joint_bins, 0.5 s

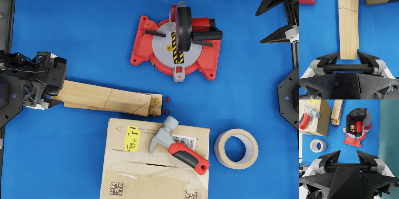R joints -53 -34 39 26 68 -54, 127 -254 235, -5 46 -88, 100 9 -1, 63. L joints 16 -22 73 -31 20 52, 21 265 37, -5 -36 -93, -99 16 -1, 67. Camera -178 7 784, 23 0 -97, 2 -100 1

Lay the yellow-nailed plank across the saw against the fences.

128 128 128 128 128 128 237 128 133 128 128 127 127 255
